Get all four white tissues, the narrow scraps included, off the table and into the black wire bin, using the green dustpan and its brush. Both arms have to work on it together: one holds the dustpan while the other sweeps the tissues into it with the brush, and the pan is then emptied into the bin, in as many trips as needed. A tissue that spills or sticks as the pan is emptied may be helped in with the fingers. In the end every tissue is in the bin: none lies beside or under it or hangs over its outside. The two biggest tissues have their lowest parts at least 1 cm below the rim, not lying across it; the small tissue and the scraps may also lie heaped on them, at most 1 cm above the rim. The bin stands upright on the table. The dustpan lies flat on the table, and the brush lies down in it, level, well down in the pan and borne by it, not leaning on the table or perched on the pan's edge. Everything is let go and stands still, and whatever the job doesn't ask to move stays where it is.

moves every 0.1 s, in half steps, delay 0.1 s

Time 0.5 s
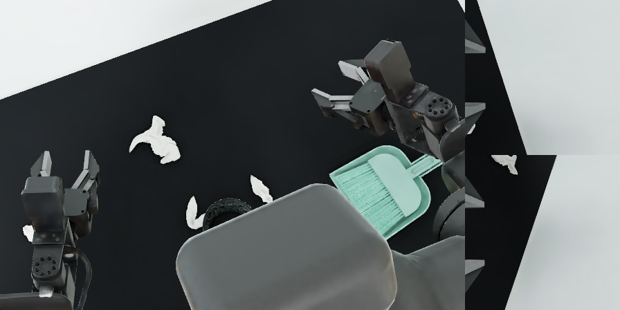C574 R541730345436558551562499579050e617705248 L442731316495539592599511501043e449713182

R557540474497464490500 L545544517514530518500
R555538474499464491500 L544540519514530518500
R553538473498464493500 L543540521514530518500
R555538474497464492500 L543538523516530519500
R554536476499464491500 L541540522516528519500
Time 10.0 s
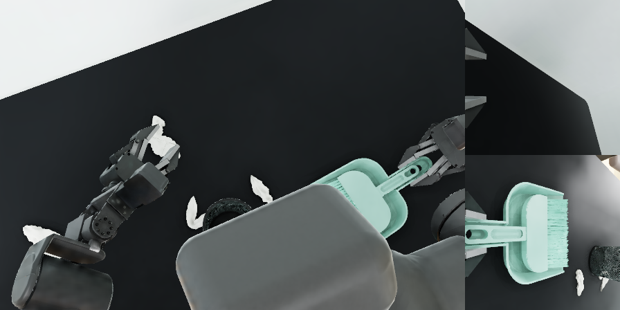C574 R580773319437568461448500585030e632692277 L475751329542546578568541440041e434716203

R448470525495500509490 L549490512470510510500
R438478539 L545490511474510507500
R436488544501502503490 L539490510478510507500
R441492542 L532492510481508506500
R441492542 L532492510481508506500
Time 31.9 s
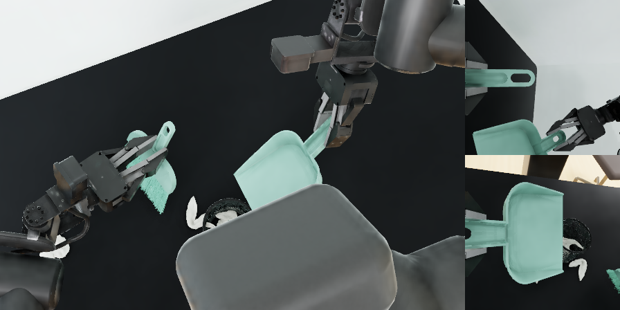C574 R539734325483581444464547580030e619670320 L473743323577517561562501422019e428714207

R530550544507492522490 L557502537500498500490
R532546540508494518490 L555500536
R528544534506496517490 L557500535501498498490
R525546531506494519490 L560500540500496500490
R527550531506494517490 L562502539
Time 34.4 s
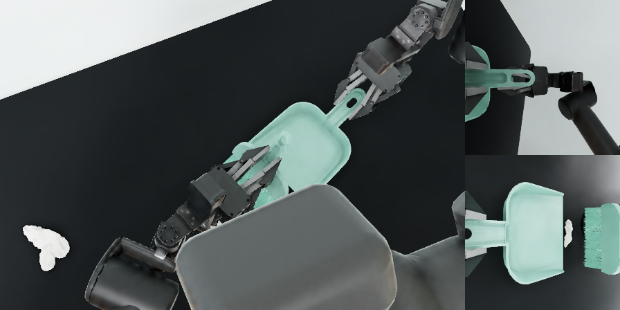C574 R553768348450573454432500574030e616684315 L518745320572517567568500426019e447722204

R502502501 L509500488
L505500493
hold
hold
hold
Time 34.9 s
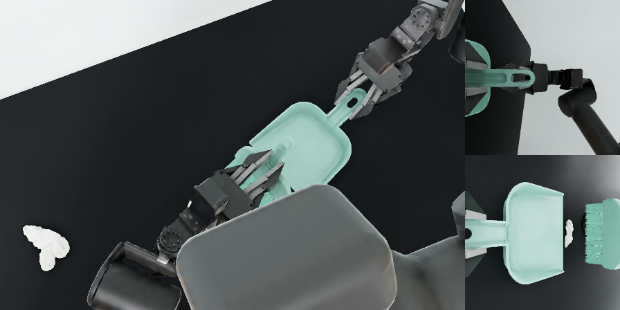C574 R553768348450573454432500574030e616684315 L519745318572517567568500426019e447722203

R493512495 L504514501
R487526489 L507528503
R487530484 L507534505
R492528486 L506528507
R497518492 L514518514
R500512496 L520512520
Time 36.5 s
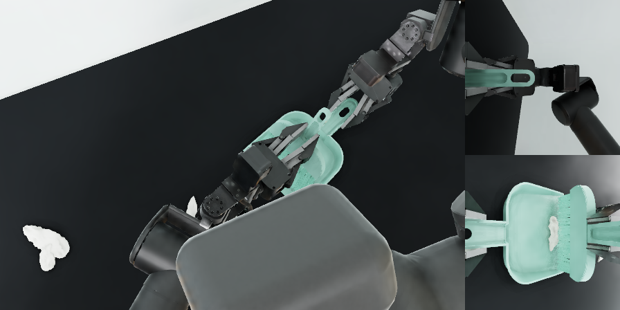C574 R551774346449572453432499573030e612688315 L534748331573517567568500426019e455726218

R505500508493502506490 L479484481
R505500508493502506490 L483488483e470494489
R503498508495500507490 L485486484e469492491
R505500508495502507490 L486488486
R503498508496502505490 L489488489
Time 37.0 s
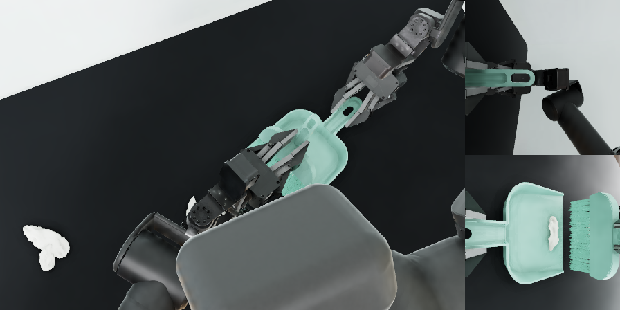C574 R552774347445567449432500573030e608692316 L530745327573517567568500426019e449724215

R502500507497502503490 L488494491
R500498506496500505490 L489494494
R500496506 L492496493
R501496509499502504490 L492494493
R501494509 L491496495
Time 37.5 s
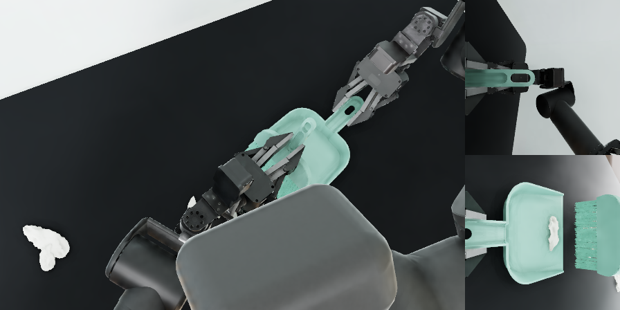C574 R553775347443563447432500573030e603695316 L528743325573517567568500426019e447724213

R499498508499502504490 L493496497
R498496506 L496500499
R498498506
R499496504
R499496504
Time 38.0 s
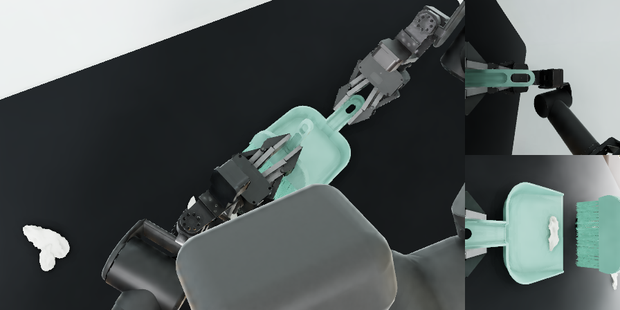C574 R553775348442562447432500574030e601696317 L527742324572517567568500426019e446723212

R499496504
hold
hold
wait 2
L472500513499494502490
R498500499 L446502524499488502490
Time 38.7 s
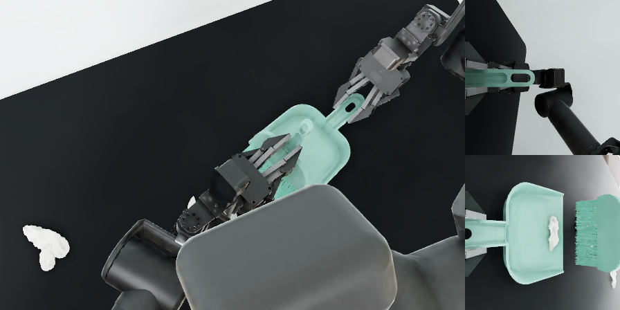C574 R553774348442562447433500574030e602696317 L526742324572517567568500427019e446723212

L440500529500488500490
R487496501503502497490 L440500529500488500490
R478492502505506493490 L433502530502488501490
R477490498504504495490 L436500529502488501490
R463486497505508493490 L436502529500488500490
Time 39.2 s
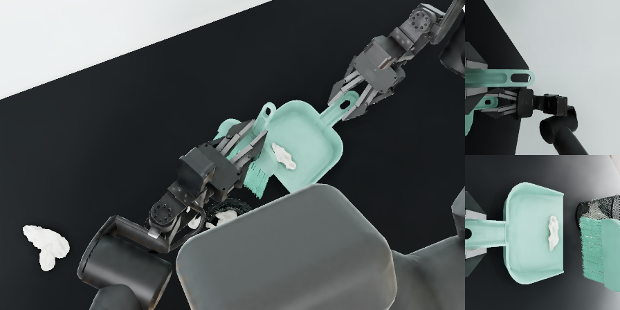C574 R549773350441565451436500577030e607692316 L509743332564518574576500435019e443722211

R449484500508512490490 L431500529500488500490
R448480495507510492490 L436502527501488503490
R453480495507508492490 L435500514501486503490
R454484497505510491490 L430500499500484500490
R469488497504506495490 L451500494500490500490
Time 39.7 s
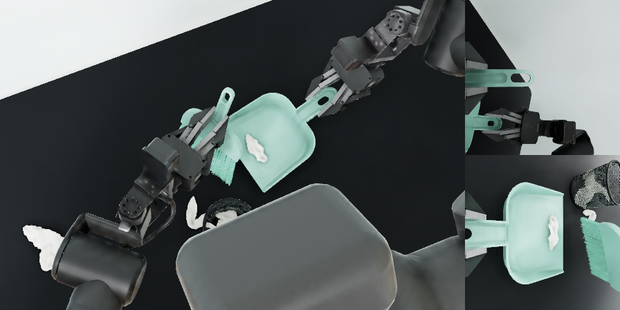C574 R538770351442572461445500583030e614686316 L495743336556518581582500443019e440721210

R487494495 L465500474502490501490
R496498499 L465498452503488499490
R496500499 L467504451500488500490
R496500499 L469502447500488500490
R497500497 L468498443500488500490
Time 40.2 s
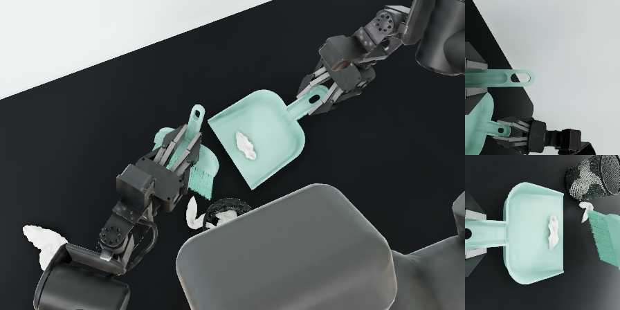C574 R535768351442573463446500584030e615685316 L485744328548517586587500451019e437717199

L471504442498490499490
L484500464500494500490e504484461
L487502472500494500490e508486469
L485498473500494500490
L485500471500494500490
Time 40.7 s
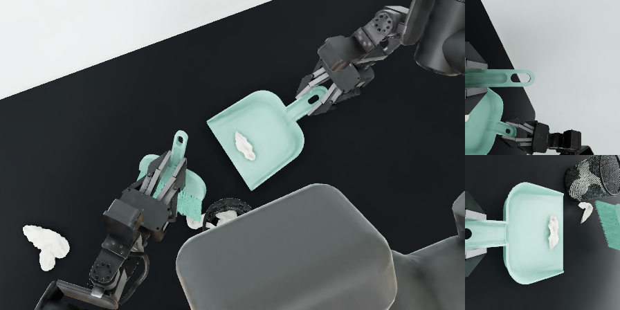C574 R535768350442573463446500584030e615685316 L479744316541518589591500458019e436711188

L488498476
L492498482500496500490
L492498486
L493496489
L493498491502496501490
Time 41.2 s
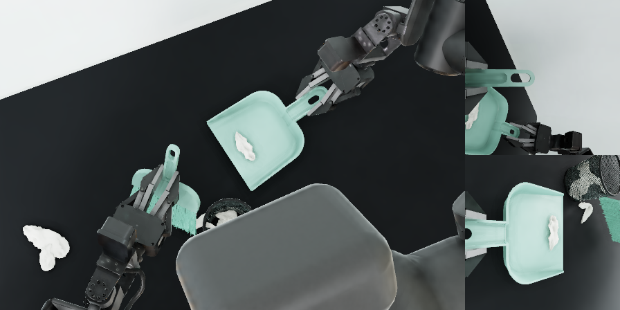C574 R535768350443573463446500584030e615685316 L476745312539518590592500460019e435708183

L493496491
L495498490
L495498492
L497498497
hold
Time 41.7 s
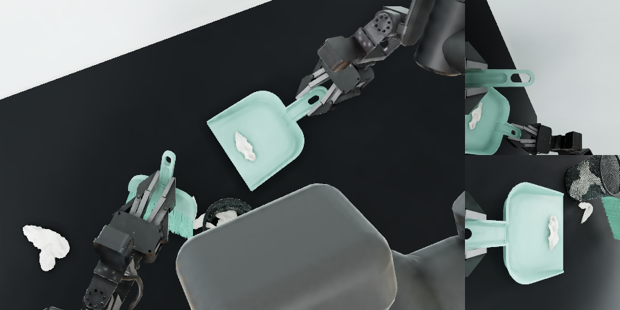C574 R535768350443573463446500584030e615685316 L475745310538518591592500462019e435707182

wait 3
R491514495 L504512501
R483526489 L509528504502498501490
R484530485 L511534504
R492528488 L509530505
R496520494 L507518515
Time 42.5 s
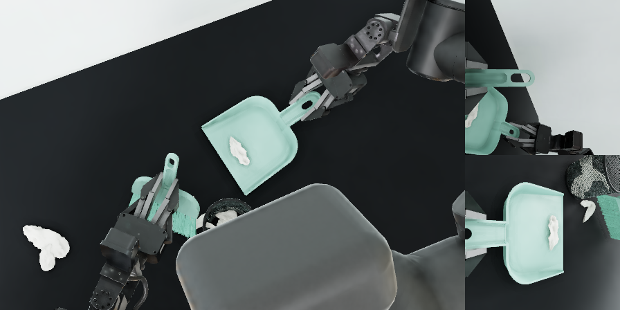C574 R532773349443573464446499584030e613687316 L476750310536517592593501463019e438709184

R498514495 L512512524
R501508498 L519504535500506500490
R501504498 L527502540500512500490
L531498542502522501490
L537498538500530500490
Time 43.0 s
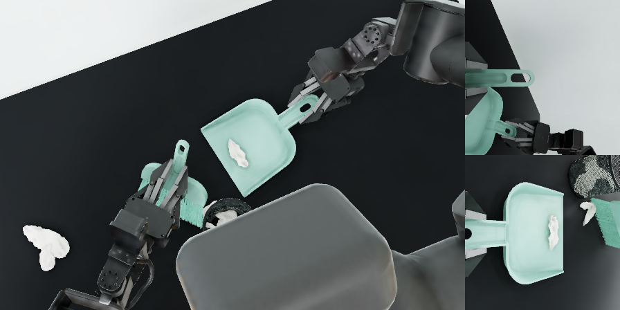C574 R532774349443573464446499584030e612688316 L481751317542517589590501457019e439714190

L538500534500536500490
L542498531502538501490
L541500526502538501490
L545498523500538500490
L546498524500536500490
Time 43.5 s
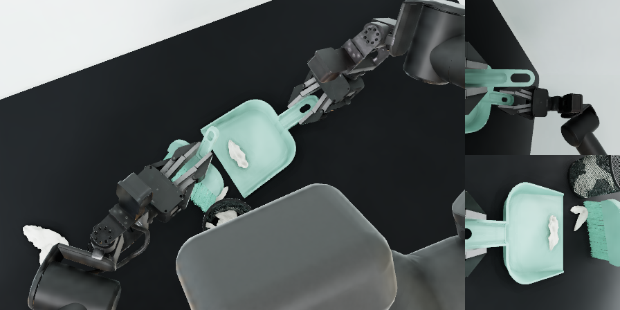C574 R532774348443573463446500584030e611688316 L492751324572517568569500427019e436718207

L548498525502532501490
L551498528502522501490
L554498531500514500490
L554496531500508500490
L551496530
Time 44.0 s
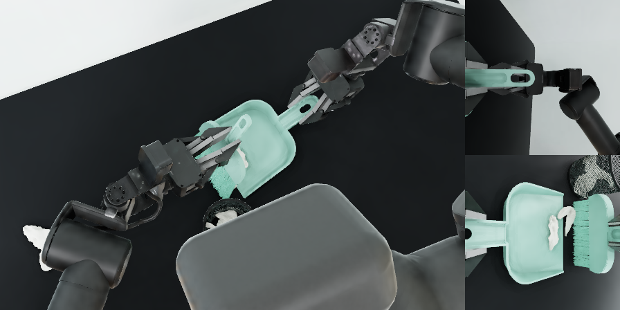C574 R532774348443573463446500584030e611688316 L504751330582517555555501417019e438721220

L547496529
L543496527
L533494521
L523494513
R506500502498500506490 L497486497
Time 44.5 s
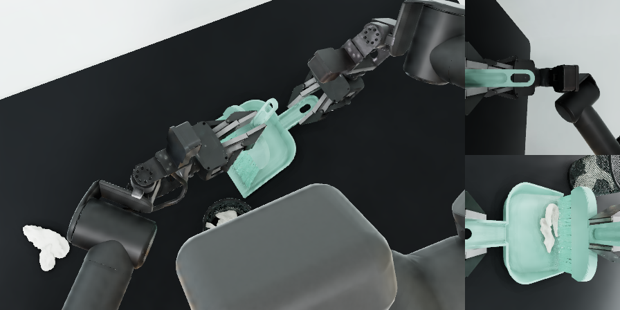C574 R532774348443573463446500584030e611689316 L514749337583517554555501416019e442723226

R507500505495500509490 L478478485
R506502507496502505490 L478482485
R504500506497502507490 L482486487
R504498506495500509490 L484486485
R507500505495500507490 L482488487
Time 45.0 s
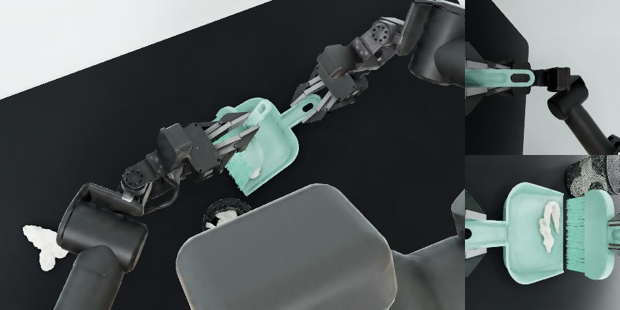C574 R534774349438567460446500584030e610691316 L509745334582517554555501416019e439722223

R504498506498502506490 L487490489
R504498506498502506490 L488492491
R502498505 L492492493
R500500504499500504490 L492494493
R501498503496500505490 L492494493
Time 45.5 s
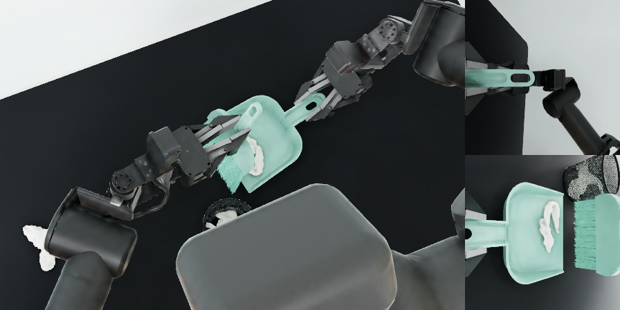C574 R535774350435564459446499584030e608693316 L506743332582517554555501416019e437721221

R501498503 L492494493
R500500504 L494496493
R499498504 L498498495
hold
R499496502
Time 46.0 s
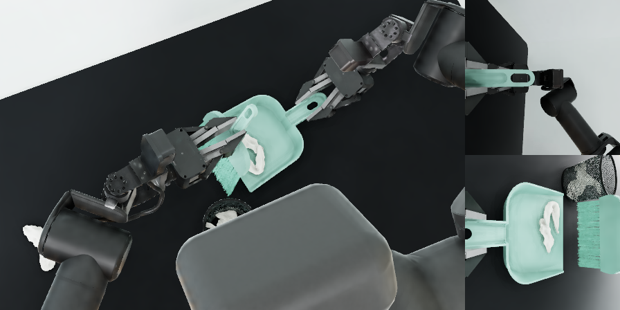C574 R535775350434563458446500584030e607693316 L504742331582517554555501416019e436720219

R499496502
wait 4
Le527510491
Le553520484
Le569524481
Le574522485
Le582520486
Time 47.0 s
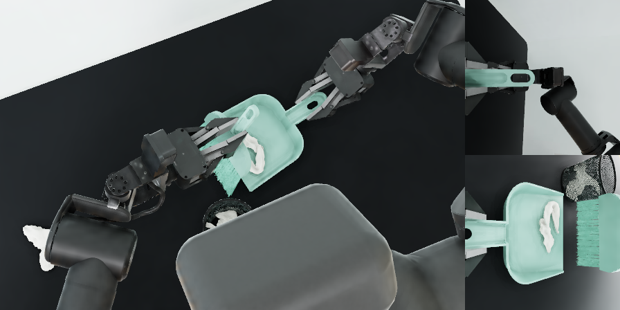C574 R535774350434563458446500584030e607693316 L505742331583517553554502416019e444723217

L496504500e590518487
L494506500e535508492
L494508498e540506491
L498510495e514502497
Le536506495
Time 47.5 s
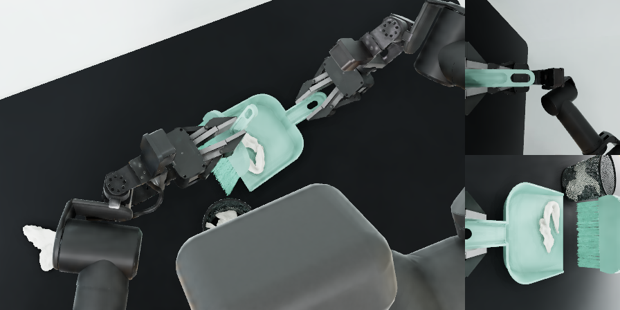C574 R535774350434563458446500584030e607693316 L505742331583516554555501416019e453725216

L496504499e501500498
Le522502498
L499504497e492498499
Le516502497
Le487498499
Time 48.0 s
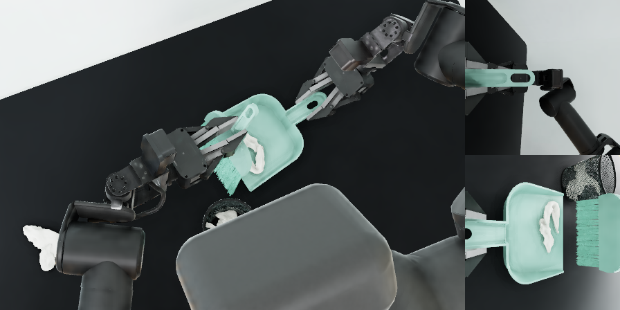C574 R535774350434563458446500584030e607693316 L504743330583518553554502416019e455725216

L501496503e513502499
Le487498501
Le514502497
L499504497e487498499
Le514502497
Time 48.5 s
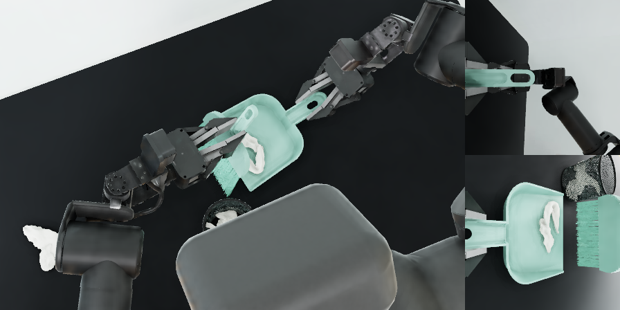C574 R535774350434563458446500584030e607693316 L505742331583517554554501416019e455726216

L498502499e487498501
L499498502e513502499
L499504497e485498499
Le514502497
Le487498501
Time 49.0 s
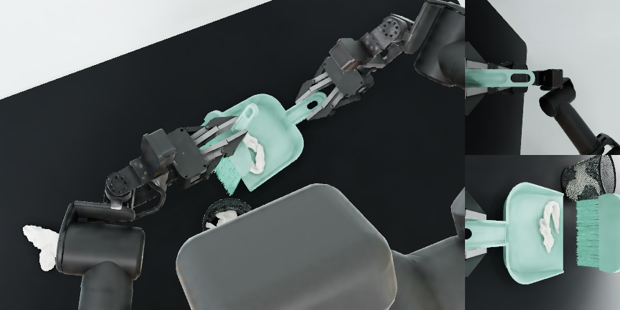C574 R535774350434563458446500584030e607693316 L505743330583518553554502416019e455726216

Le513502499
L496502499e487498501
Le513502499
Le487498501
Le513502499
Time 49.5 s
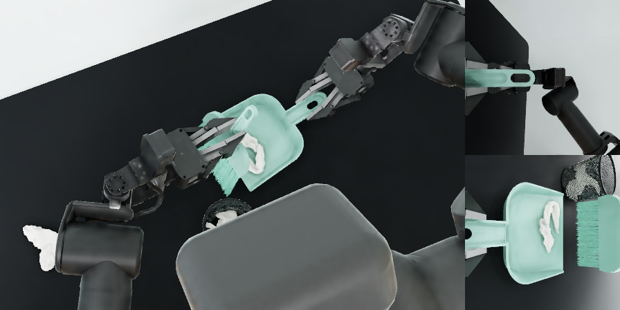C574 R535774350434563458446500584030e607693316 L505742331583517554554501416019e455726216

Le487498501
Le513502499
Le487498501
Le513502499
L499504497e487498501
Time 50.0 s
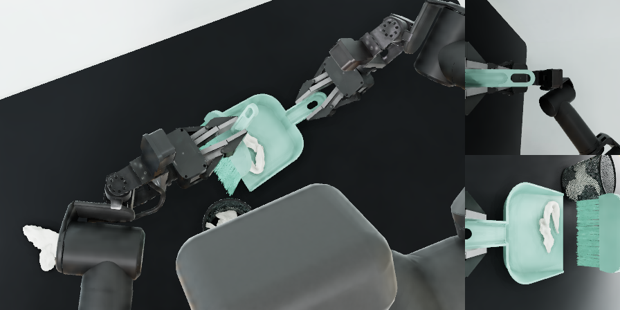C574 R535774350434563458446500584030e607693316 L505742331583517554554501416019e455726216

Le513502499
Le487498501
Le513502499
Le487498501
Le513502499
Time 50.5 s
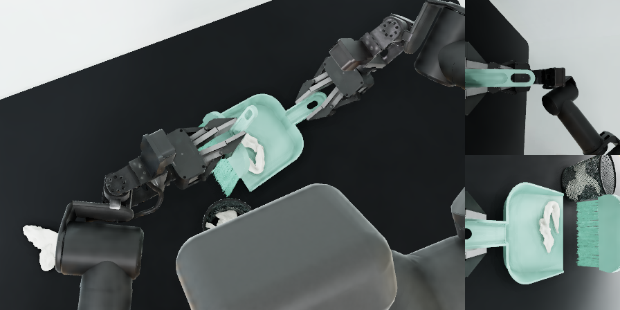C574 R535774350434563458446500584030e607693316 L505742331582516554555501416019e455726216

Le487498501
Le513502499
Le487498501
Le513502499
Le487498501
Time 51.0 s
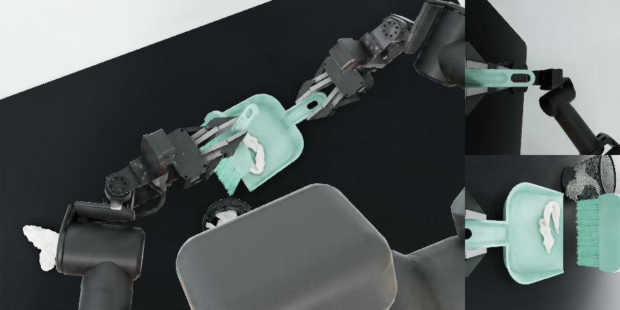C574 R535774350434563458446500584030e607693316 L504742330583518553554502416019e455726215

Le513502499
Le487498501
Le513502499
Le487498501
Le513502499
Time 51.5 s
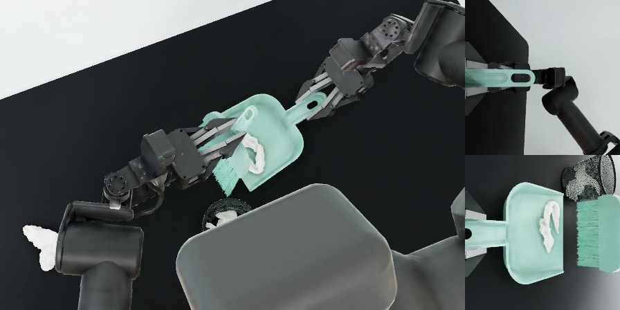C574 R535774350434563458446500584030e607693316 L505742331582516554555501416019e455726215

Le487498501
Le513502499
Le487498501
Le513502499
Le487498501
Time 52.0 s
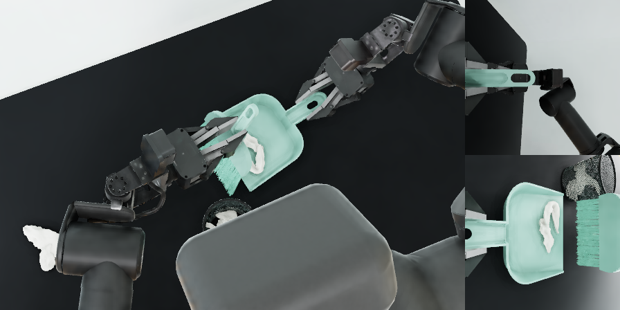C574 R535774350434563458446500584030e607693316 L505742331583517554554501416019e455726215

Le513502499
Le487498501
Le513502499
Le487498501
Le513502499
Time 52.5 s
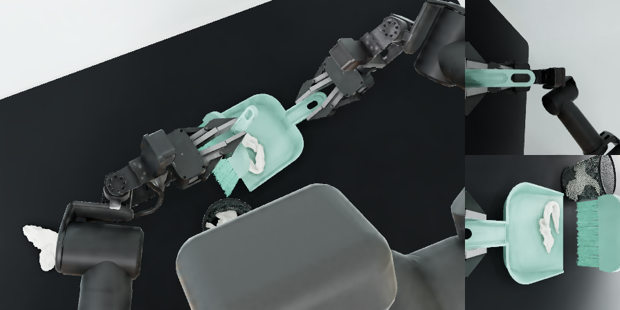C574 R535774350434563458446500584030e607693316 L505742331582516554555501416019e455726215

hold
hold
hold
hold
hold
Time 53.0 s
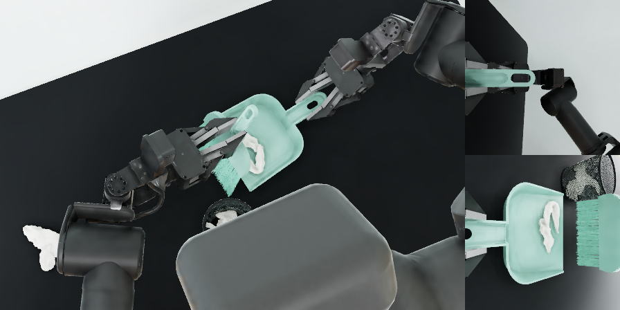C574 R535774350434563458446500584030e607693316 L505742331583517554554501416019e456726215

hold
hold
hold
hold
R506480489491498495490 L471500493
R515458478483496489490 L442502484497498501490
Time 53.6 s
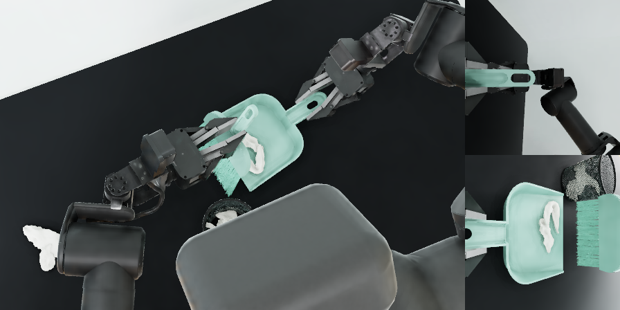C574 R535774350435562457446501584030e607692316 L504742330583517554554501416019e456726215

R517448472480496486490 L425504482
R518450470480496486490 L428502481e442484478
R515450472480494486490 L428502481501496503490e442482478
R517452472480494486490 L426506481498496506490
R508470484488496491490 L456502486
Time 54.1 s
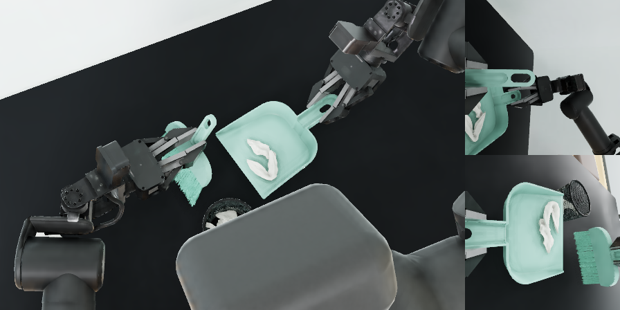C574 R540760343445560442445525579030e615684316 L485743325581519555556500417019e445723210

R511470483488496491490 L455500483
R514460473482496487490 L444500472
R516450474480496486490 L428504469499498502490
R511468483488498491490 L454504480
R508474479488498491490 L457504479
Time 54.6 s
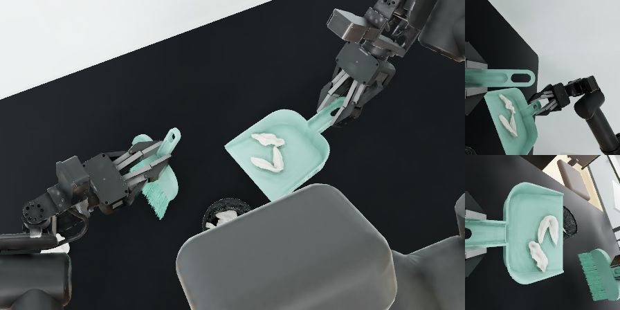C574 R543751338452557434446540574030e618678317 L472743320581520556557500418019e440720205

R510468468483496487490 L446502469499498502490
R507460464482494487490 L431506463
R505474476488496491490 L456504475
R498484467488498491490 L455504477499496502490
R495484451483498487490 L446502469
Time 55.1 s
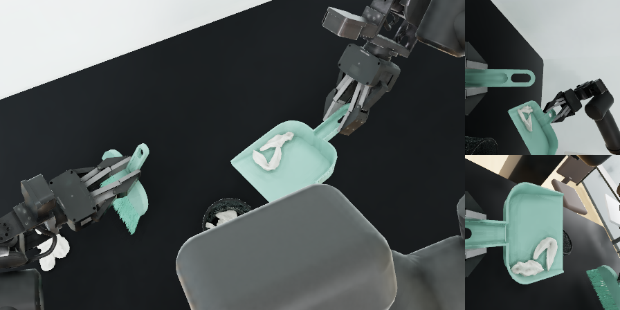C574 R544744331459553426448553567030e620675317 L462744313580521557558501418019e436717200

R490482441481494488490 L432506464
R493488461488496493490 L455504477
R494496472491498495490 L455504477497498501490
R494496472492498493490 L446502469497498501490
R492496465491498495490 L432504464
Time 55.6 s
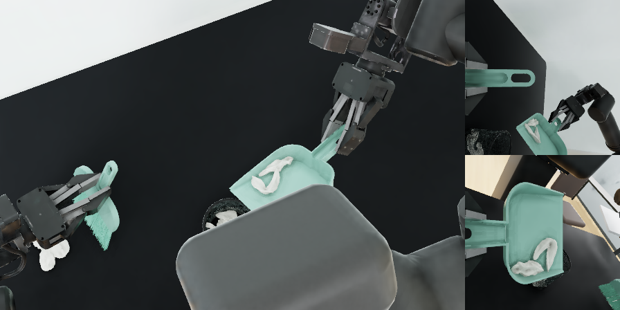C574 R543741321465547419452565559030e620675317 L447744305579522558559500419019e433714196

R494498476494498498490 L457502477
R499500487 L455504477499496502490
R501502492 L446502469
R500502494 L436504465497496503490
R500502494 L455502479
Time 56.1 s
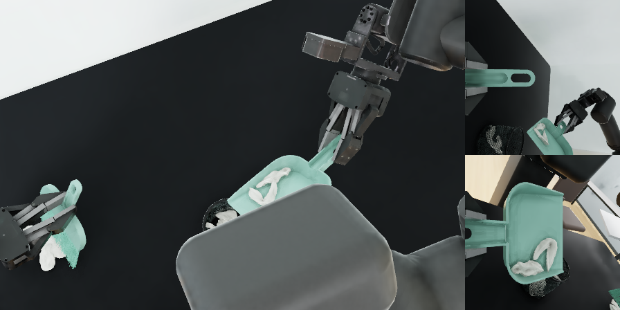C574 R541740318466546418452566557030e620675317 L436745299578523559560500420019e430711194

R502502494 L464502482
R501502496 L467502481
R501504496 L466500483
L471498487
L476498489
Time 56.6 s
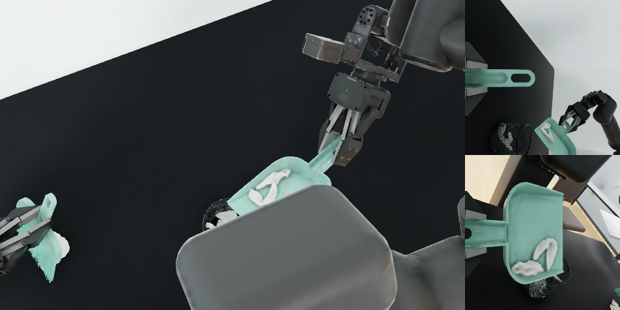C574 R541741317466546418452567557030e620675317 L427745294577524559561500421019e428709193

L481500493
L485500494499498502490
L487498495
L487498495
L487498495
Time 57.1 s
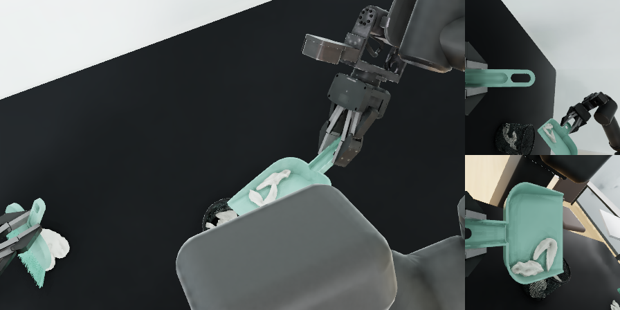C574 R541741317466545418452567557030e620675317 L423746291577524560561500421019e427708193

L487498495
L490498498
L496498500
hold
hold
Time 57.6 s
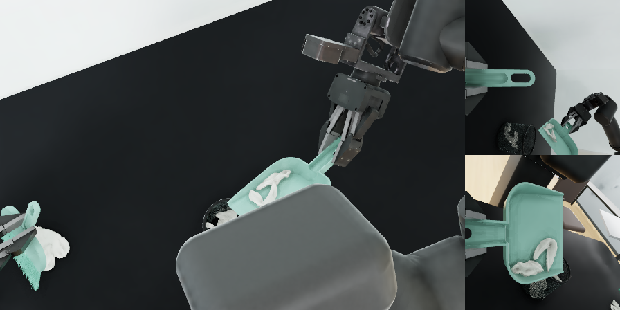C574 R541741317466545418452567557030e620675317 L422746291576525560562500421019e427708193

hold
R497488497507500488490
R494476493516500476490
R488462493519498477490
R487460495518498481490
R486462497517498483490
R484464496517498483490
